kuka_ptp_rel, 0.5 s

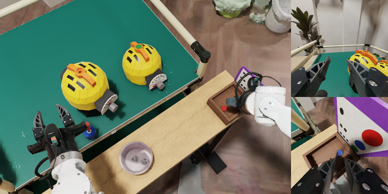R joints -118 -39 100 -118 103 33 -66, 332 -423 12, 37 -26 -89, -58 -81 -1, 26. L joints 77 -48 -58 -121 -51 23 40, 536 153 236, 97 -12 -21, -12 -99 -1, 44. Camera 141 101 964, 36 -23 -90, -54 -84 0

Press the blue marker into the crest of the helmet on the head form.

R: PTP_REL {A1 3.00, A2 -0.02, A3 -3.40, A4 4.32, A5 -2.51, A6 -0.08, A7 3.22}
R: GRIP(0.0)
L: GRIP(44.5)
